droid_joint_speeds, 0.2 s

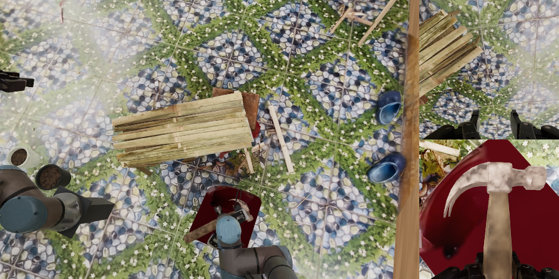R joints 118 -73 148 -164 -90 -111, 228 -178 -58, 0 0 -100, -64 -77 -1, 37. L joints 72 -127 112 -103 -81 -15, 372 517 433, 49 1 -87, 0 100 1, 44. Camera 286 -87 959, 25 11 -96, 40 -92 0

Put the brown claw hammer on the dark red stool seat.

[0.00, 0.25, 0.02, -0.27, 0.00, 0.00, 1.00, 0.00, 0.00, 0.00, 0.00, 0.00, 0.00, 0.50]
